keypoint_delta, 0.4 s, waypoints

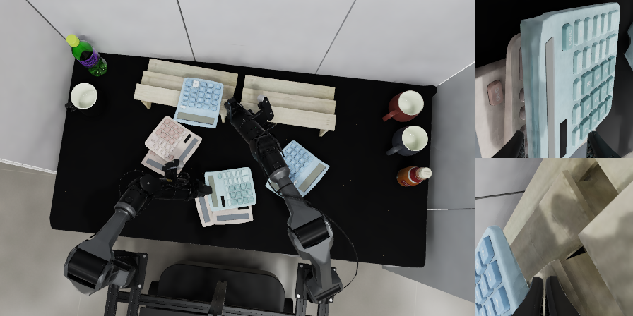R -26 1263 325, -44 59 68, 32 81 -50, 0. L -102 1309 70, 72 69 -1, 68 -71 17, 29. Camera 1394, 0 99 13, 100 0 0

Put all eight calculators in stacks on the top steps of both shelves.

R499503501501506495502506494 L517524499498505503490508499
